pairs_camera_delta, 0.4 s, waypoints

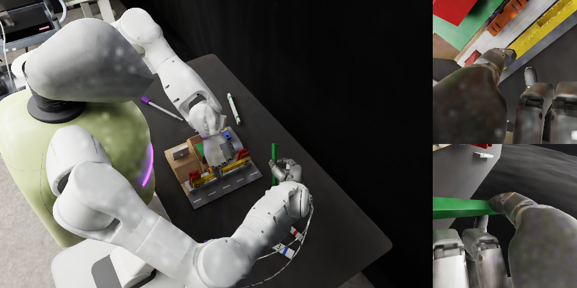R 200 57 1062, -49 -40 78, -82 -11 -57, 9, tips -38 -84 195, -35 -99 194, -20 -74 103, 1 -77 96, 20 -84 87. L 7 83 1085, 19 43 88, 48 74 -47, 22, tips -44 77 198, -41 107 197, -20 74 102, 0 76 96, 18 82 86. Camera 1023, 0 -60 -80

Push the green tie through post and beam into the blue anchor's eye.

R: position x=-61 y=-33 z=-40 rotation rx=+7.7 ry=-13.5 rz=+3.2 grip=-9 index index_x=+0 index_y=+0 index_z=+0 | L: position x=+0 y=+0 z=+0 rotation rx=+0.1 ry=-0.1 rz=+0.1 grip=+3 thumb thumb_x=+0 thumb_y=+0 thumb_z=+0 index index_x=+0 index_y=+0 index_z=+0
